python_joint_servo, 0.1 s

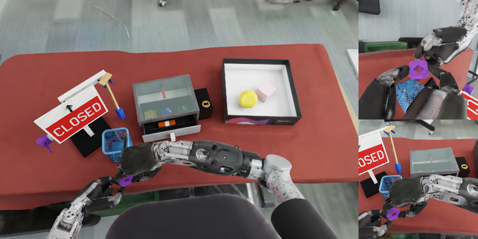R joints -58 -15 60 -87 44 -21 24, 272 118 117, -7 60 -80, 1 80 60, 34, tips 19 11 142, 21 69 146, 4 36 88, -12 31 84, -31 31 83. L joints 9 28 -19 -113 18 25 -17, 261 133 92, 24 -97 -8, 91 25 -32, 3, tips 14 30 138, 12 57 142, 15 37 84, 30 31 80, 47 27 75. Camera 98 -6 766, 46 -7 -89, -16 -99 -1
right.servo_j([-1.009, -0.263, 1.046, -1.513, 0.764, -0.364, 0.411])
right.gripper.move(0.034)
right.move_thumb(0.019, 0.011, 0.142)
right.move_index(0.021, 0.069, 0.146)
right.move_middle(0.004, 0.036, 0.088)
right.move_ring(-0.012, 0.031, 0.084)
right.move_little(-0.031, 0.031, 0.083)
left.servo_j([0.163, 0.488, -0.332, -1.975, 0.316, 0.434, -0.304])
left.gripper.move(0.003)
left.move_thumb(0.014, 0.030, 0.138)
left.move_index(0.012, 0.057, 0.142)
left.move_middle(0.015, 0.037, 0.084)
left.move_ring(0.030, 0.031, 0.080)
left.move_little(0.047, 0.027, 0.075)

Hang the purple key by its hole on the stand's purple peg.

right.servo_j([-1.009, -0.263, 1.045, -1.512, 0.765, -0.366, 0.411])
right.gripper.move(0.047)
right.move_thumb(0.019, 0.010, 0.142)
left.servo_j([0.163, 0.487, -0.332, -1.975, 0.315, 0.435, -0.303])
left.gripper.move(0.000)
